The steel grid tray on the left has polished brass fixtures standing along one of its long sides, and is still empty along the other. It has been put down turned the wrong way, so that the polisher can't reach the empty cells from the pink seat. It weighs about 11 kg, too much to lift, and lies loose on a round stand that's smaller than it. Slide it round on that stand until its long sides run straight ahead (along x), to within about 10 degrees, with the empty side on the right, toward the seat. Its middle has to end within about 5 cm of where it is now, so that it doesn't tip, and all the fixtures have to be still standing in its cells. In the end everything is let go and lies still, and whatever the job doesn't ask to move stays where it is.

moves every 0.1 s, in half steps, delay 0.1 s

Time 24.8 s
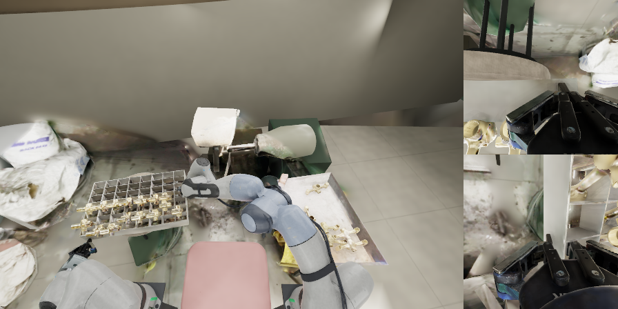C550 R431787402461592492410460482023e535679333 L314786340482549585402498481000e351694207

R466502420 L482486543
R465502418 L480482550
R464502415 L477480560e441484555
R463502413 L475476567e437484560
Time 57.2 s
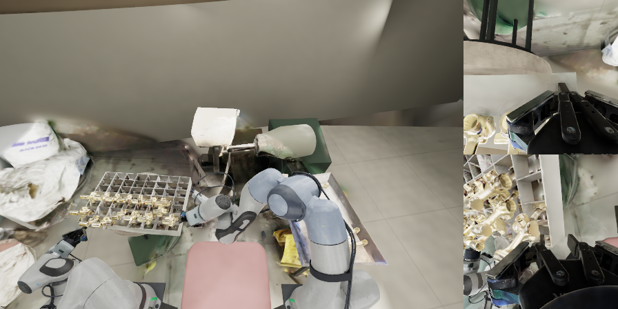C550 R438772355438578504577562483044e553651333 L301784357502550587400497504000e343696215

R500510475510484503500
R501506475503490503500
R503502476501492503500
R505502477501494503500
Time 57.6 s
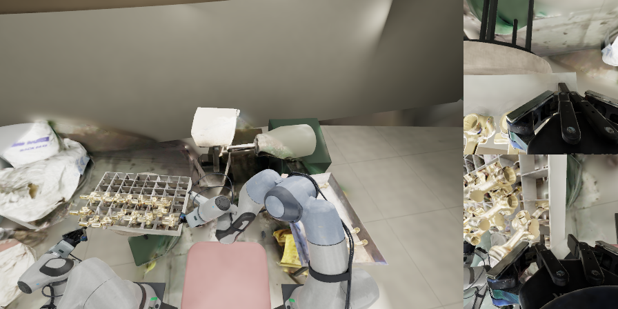C550 R437773355437578504577563491044e551652333 L301784357502550587400497504000e343696215

R507502477501494503500
R507504479
R508504482
R509500486
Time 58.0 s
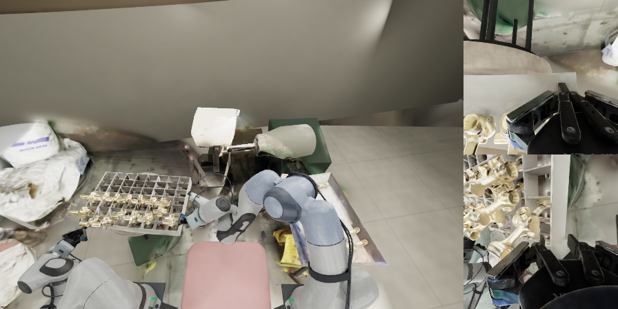C550 R436773354436577503576564494044e551652333 L301784357502550587400497504000e343696215

R507498492
R506496495
R504496499
R504496501
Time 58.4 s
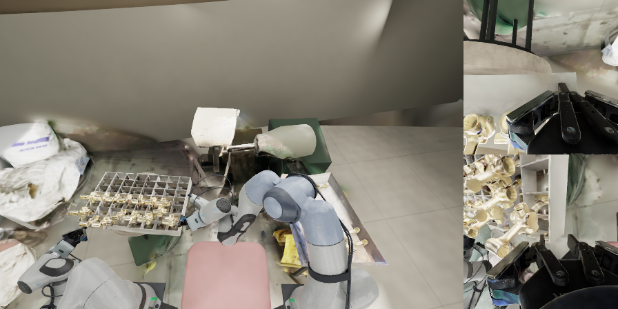C550 R437774352436577502576564493044e550652333 L301784357502550587400497504000e343696215

R504496501
R504496501
R504494501
R504494501
R504494501
R504496501
R504496501
hold
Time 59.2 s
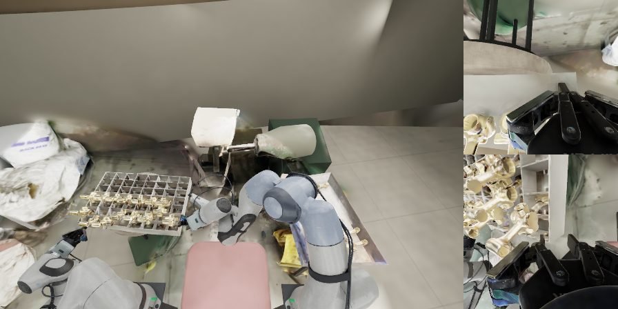C550 R437773352436577503576564493044e551652332 L301784357502550587400497504000e343696215

hold
hold
hold
hold
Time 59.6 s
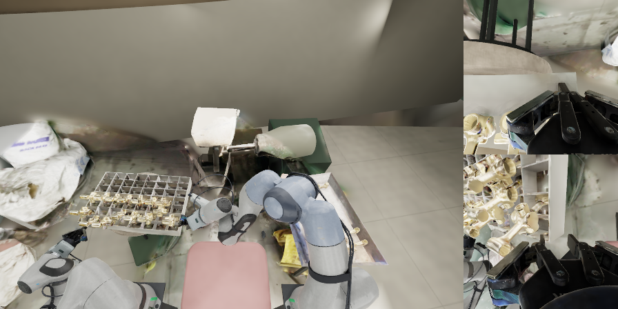C550 R438773352436577503576564493044e550651332 L301784357502550587400497504000e343696215

hold
R489514501
R479526502
R468538501
R457546503
R448552507e465562516
R443556509
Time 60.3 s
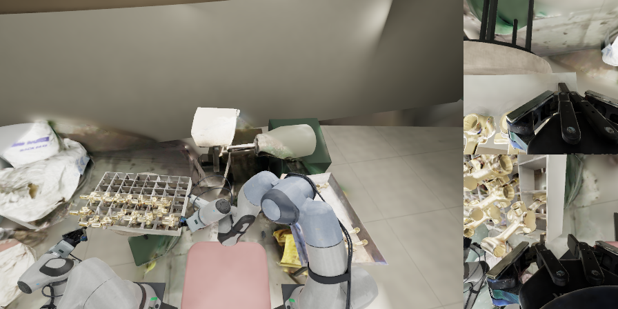C550 R436775352437578503577563494044e548652331 L301784357502550587400497504000e343696215

R451550510
R454548506
R458546512
R464540514e484558518
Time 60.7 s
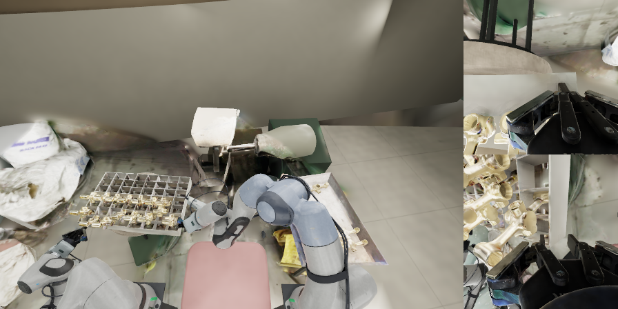C550 R433779351437578503577563493044e545656332 L301784357502550587400497504000e343696215

R464540514e484558518
R463540509e484556516
R464536508e484554516
R466534502499498502494e483550514
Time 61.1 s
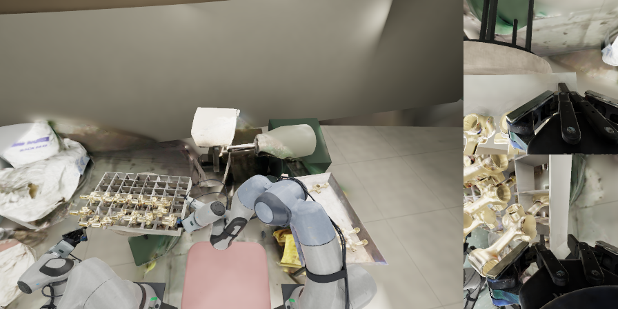C550 R431781352437578503577563493044e544658332 L301784357502550587400497504000e343696215

R468532496497498503494e482548511
R471530497497498503495
R473530498
R476530503
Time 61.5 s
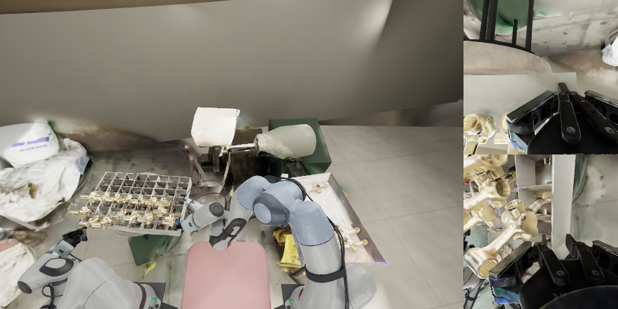C550 R430782351437577502577563494038e543660332 L301784357502550587400497504000e343696215

R477530501
R479526502
R479526502
R478524504
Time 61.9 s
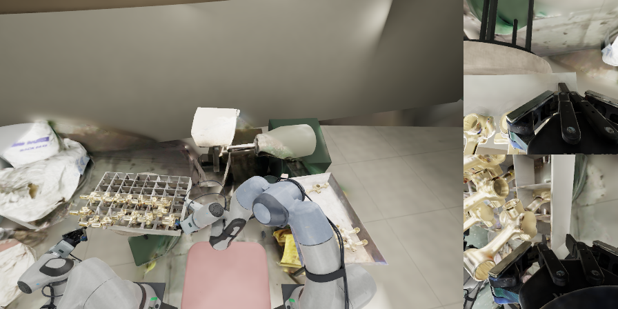C550 R429783351437577502577563493038e543661333 L301784357502550587400497504000e343696215

R480524504
R480522504
R484518503
R491510503
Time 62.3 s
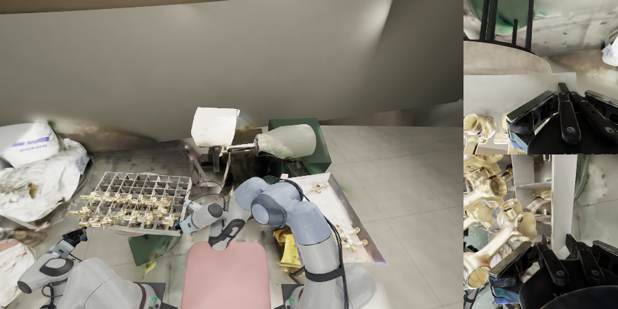C550 R428785351436577502577564493038e542663333 L301784357502550587400497504000e343696215

R492500504
R493494502
R494494500
R494494500
R494494500
R494494500
R494494500
R494494500
R494494500
R494494500
R487488496504500501500 L499500502501502498500
R478484489 L501498504
R471478480 L501494511
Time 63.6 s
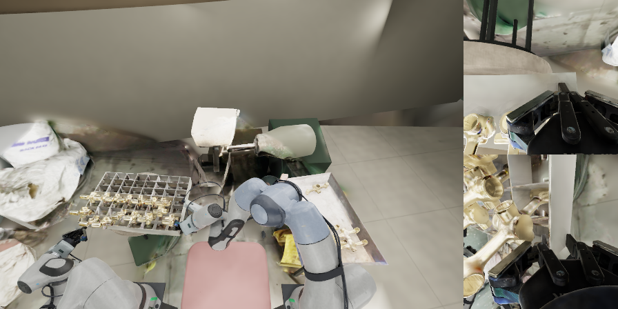C550 R427787351436577502577564493039e541665333 L301784357503550587400497505000e343696215

R462474473 L503492516
R454468467 L505488525
R447464460 L505484531
R442460457500502506500 L505484531
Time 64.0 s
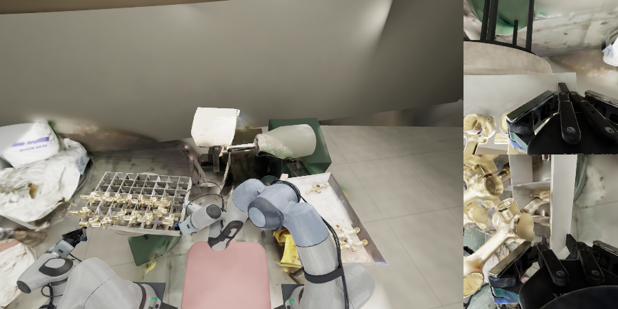C550 R427787351438578503578562495039e539663331 L301784357503550586400497505000e343696216

R437458453500500508500 L505484531
R433454447497500510500 L507482538
R428450444496500511500 L508480542
R500500500500500500500 L500500500500500500500
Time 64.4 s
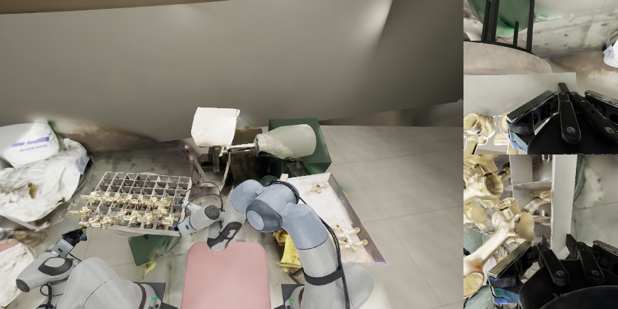C550 R427787351439579504579561495039e537662330 L301784357504552586400497506000e342694216

hold
R506504506
R506504506
R497498497498500506500 L501498503505500497500
R489494488494500511500 L502496507508500496500
R479490479494500511500 L503494511508500496500
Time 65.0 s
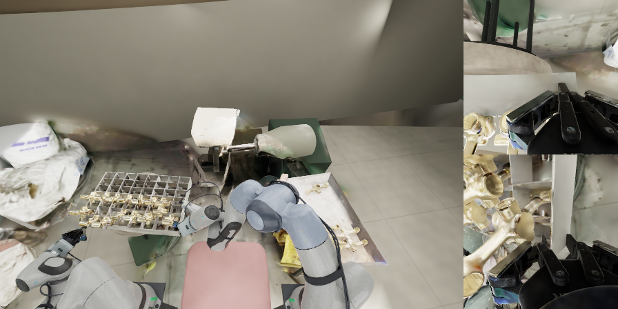C550 R427787351439579504579561495039e537662329 L301784357504552585400497506000e342694217

R472484470494500511500 L503490518508500496500
R465482466494500511500 L505488525508500496500
R460478460494500511500 L507484532508500496500
R457478457494500511500 L507484532508500496500
R456476455494500511500 L507484532508500496500
R454476454494500511500 L508482536508500496500
R450474451494500511500 L510478543508500496500
R449472448494500511500 L510476547508500496500
R447472448494500511500 L511474552508500496500
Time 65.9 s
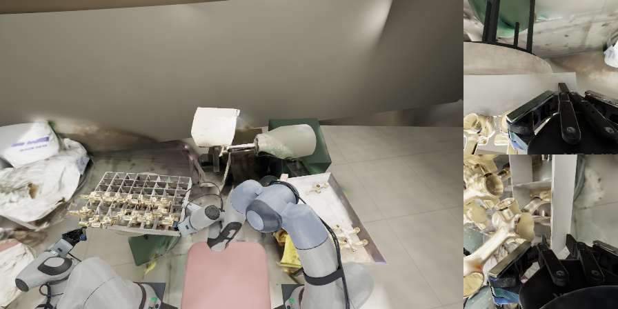C550 R427787351439579504579561495039e537662329 L301783357504552585400497507000e341694217

R446470445494500511500 L512472556508500496500
R444470445494498511500 L515470559508500496500
R500500500500500500500 L500500500500500500500
R500500500 L500500500
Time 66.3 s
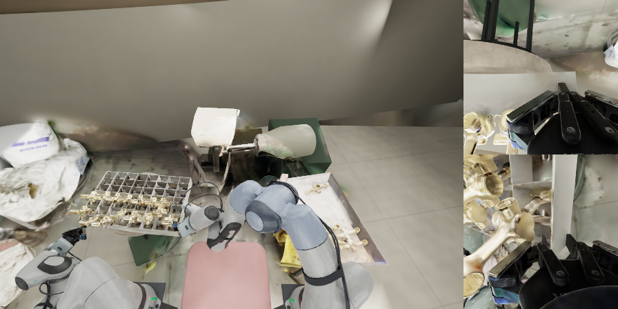C550 R427787350439579504579561494039e537662329 L301783358504552585400497507000e341693218

R506504506
R506504506
R512504508498500506518 L501498503504502499500
R518506510497502510518 L502496507509502497500
R518508508497502510516 L503494511509502497500
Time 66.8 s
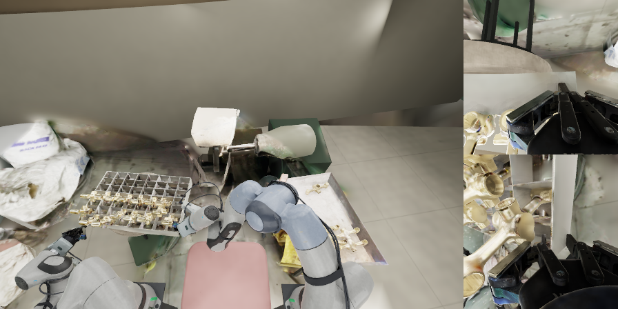C550 R426787350438579504578562494046e536662329 L301783358505552585400498507000e341693218

R525514506496502505500 L505490518509502497500
R520508496 L505488525509500499500
R512502483 L507484532509500499500
R507496471 L507484532509500499500
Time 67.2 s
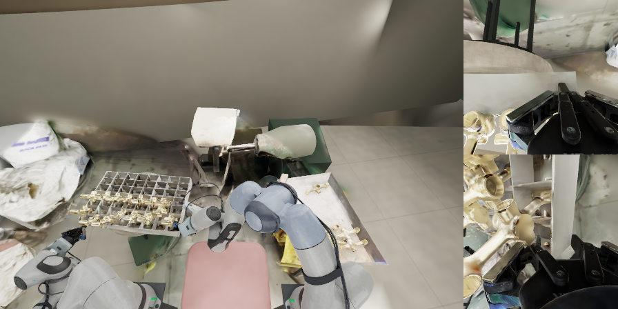C550 R425787350436577504576564493056e536664330 L301783358506552585400498508000e341693218

R502494461 L507484532509500499500
R500492454 L507484532509500499500
R498490447 L507484532509500499500
R497490442 L507484532509500499500
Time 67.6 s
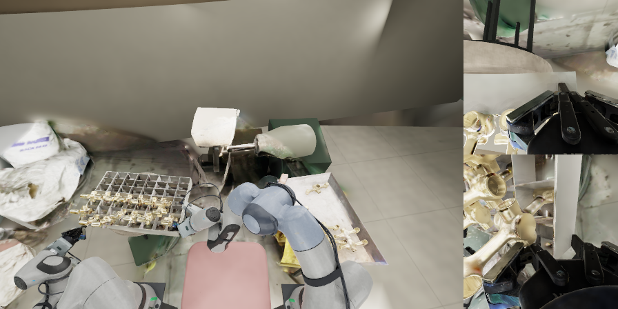C550 R425787350436576505576565493056e534664328 L301783358506552585400498508000e341693218

R496488440 L507484532509500499500e493510510
R495488437 L507484532509500499500e493510510
R493486435 L507484532509500499500
R492486432496496501500 L509482537509500499500
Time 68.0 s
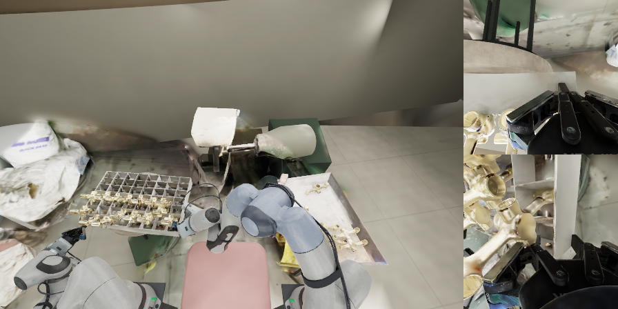C550 R425787350436577506576564492056e533663327 L300783358506552585400498508000e341693218

R489486429496496501500 L510478541507500498500
R487484427496496501500 L511476545507500498500
R486484424496496501500 L512474550507500498500
R485484422496494501500 L514472555506500500500
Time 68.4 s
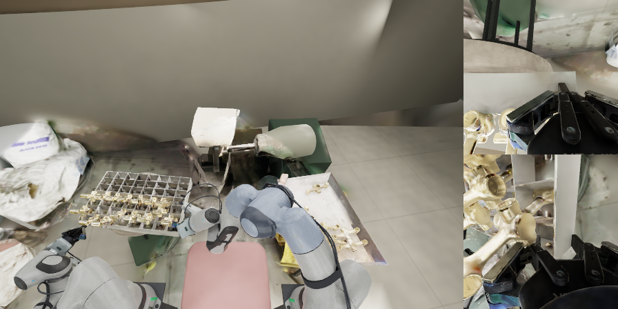C550 R424787350436577507576564492056e532663326 L300783359506552585400499508000e340693218

R485484422496494501500e487476475 L515470557506500500500
R500500500500500500500 L500500500500500500500
hold
R506502508
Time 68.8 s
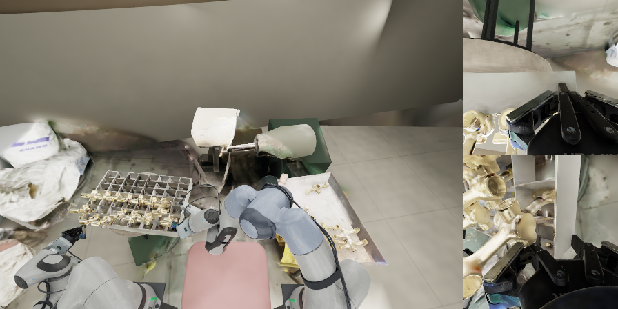C550 R424787350437577507577564492056e532663325 L300783359506552585400498508000e340693219

R506502508
R504502508
R506502508
R506502508
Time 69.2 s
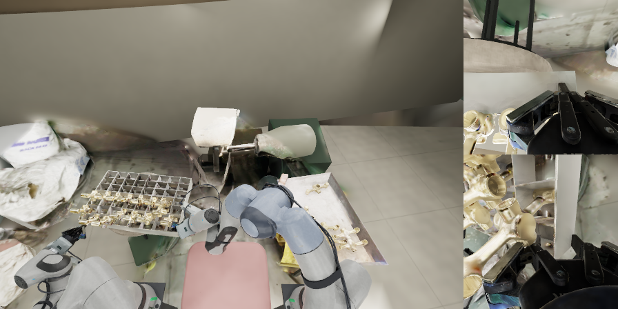C550 R424787350436577507577564492056e532663326 L300783359506552585400498508000e340693219

R506502508
R514500509497498501482 L498506499504502499500
R524498510495498503482 L496510499507504498500
R524496510495498503483 L494514498507502498500
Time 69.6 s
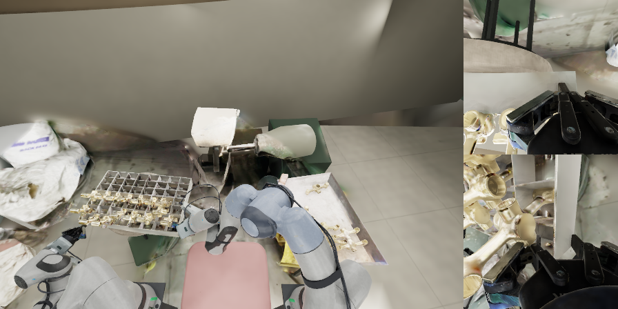C550 R426788350437578506577563491040e533663326 L300783359507552585400499509000e340693219

R509488511 L494514500508500500500
R508484509e526496519 L495510503508500500500
R506484506 L501506504508500500500
R501482503 L502504507508500502500
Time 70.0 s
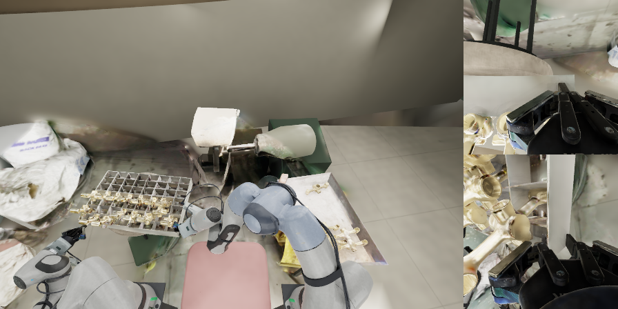C550 R426788350437577505577564491038e535663328 L300785359508552585400500509000e340695219

R499480497 L503500509508500502500
R490478491 L505496516506500502500e496510505
R485474483 L507494523506500502500e493506510
R478470476 L509490530506500502500
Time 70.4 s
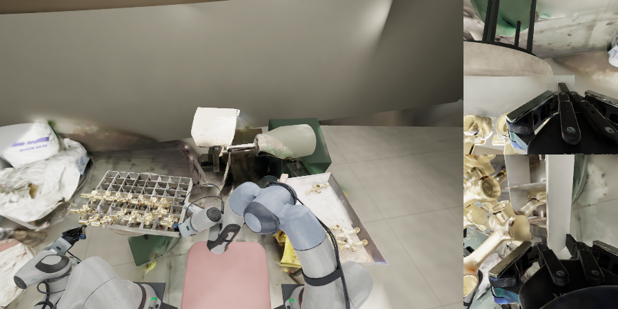C550 R426788350436577504576564490038e535663329 L299785359508551586400499509000e340695219

R470466470 L511488537506500502500
R464462461 L513484546
R458460455 L515480553
R452456447 L517478560
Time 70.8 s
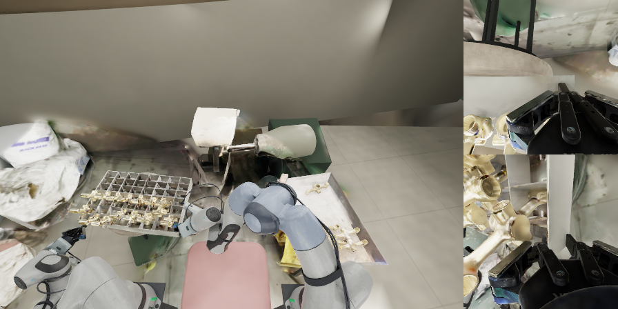C550 R426788350437578505577563491038e535663328 L299785360508551586400499509000e340695219

R445452443 L522476564
R500500500500500500500 L500500500500500500500
hold
R506502506
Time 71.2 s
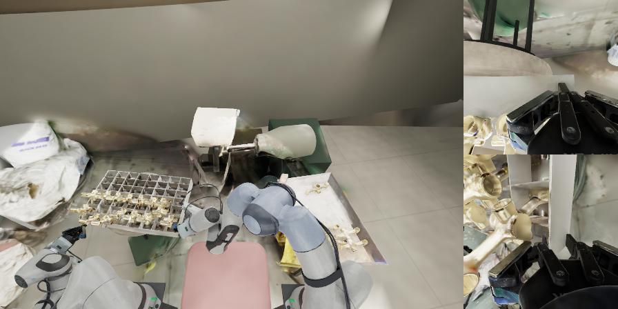C550 R426788349438578505578562492038e534662327 L299785360507551586400498509000e339695220

R506502506
R510498509499500504500 L501508498503502499500
R513492511498502506500 L501516496504504499500
R512488510498502506500 L501522498506502500500
R512484510498502506500 L498524499506500500500
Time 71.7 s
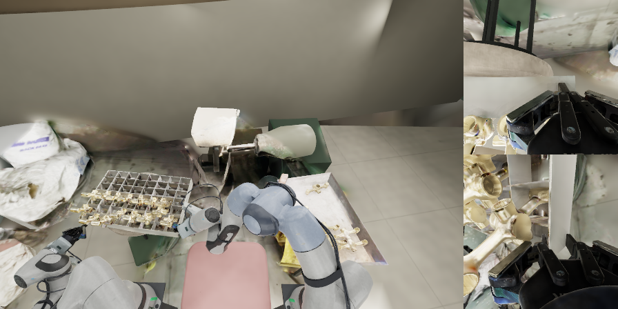C550 R426788349438578505578563492038e534662327 L299785360508551585401499510000e339695220

R510484507498502506500 L501518504506500502500
R508484507498502506500 L505512510506500502500
R503482503498502506500 L506504514
R499478497498502506500 L505500516
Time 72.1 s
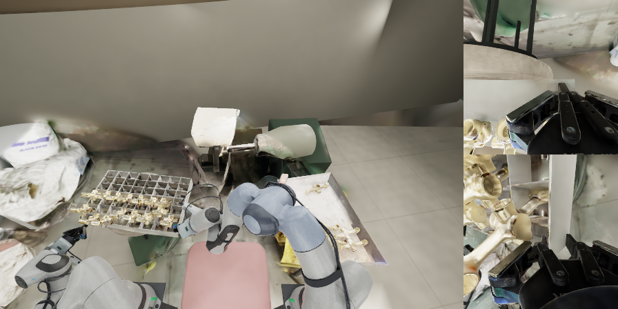C550 R426788349438578505577563492038e534662327 L299787360509551586401500510000e339697220

R490474491498502506500 L507496523e489502513
R485470483498502506500 L509492530e486498519
R478466476498502506500 L511486537
R472462470498502506500 L512482542
R467460466498502506500 L514478548
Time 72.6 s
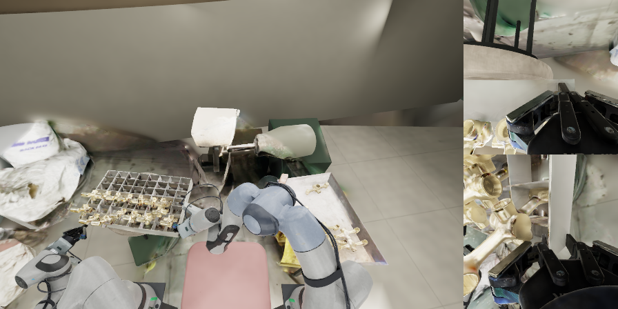C550 R426788349438578505577563492038e534662327 L299787360509550586401500510000e339697220

R462456461498502506500 L514472555
R457454457498502506500 L517468560
R454450454498502506500 L520464563
R500500500500500500500 L500500500500500500500
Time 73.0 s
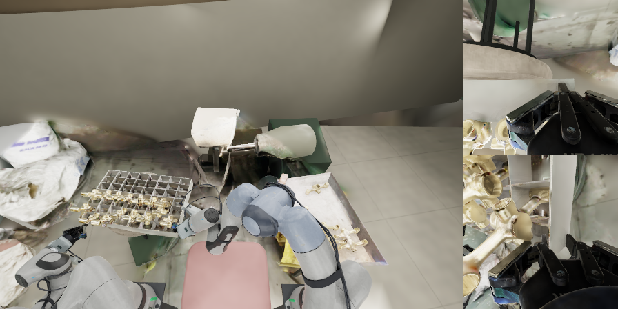C550 R425788349438578505578562491038e533662326 L299786362508551585401499510000e338695221

R500500500 L500500500
R506504506
R506504506
R512504510500500500512 L500500487
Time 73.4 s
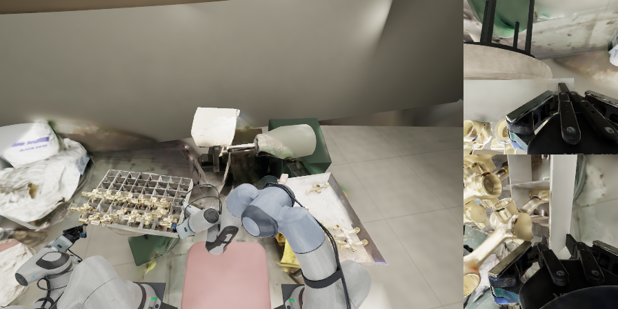C550 R425788349438578506578562491038e533662326 L299786362508552585401498510000e338695222

R515504513500500500512 L498500474
R527490513500500500511 L494498452
R544478508 L492498432
R562460503 L488470425495494496535
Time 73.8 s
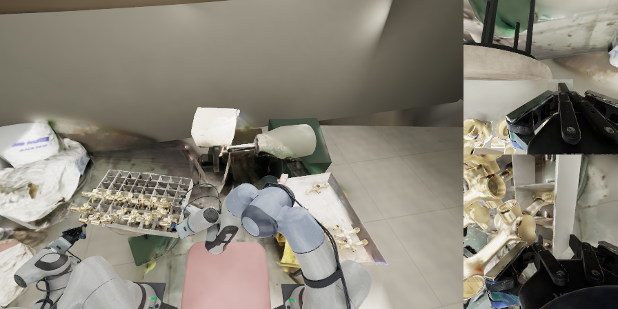C550 R424787349437578506577563492050e533662326 L298787359508552585401499510000e339694220

R577440501 L487444427488488492535
R594420500 L495418437481486488535
R608406498 L502404446476484484523
R605412506490512491485 L508402454470484482511
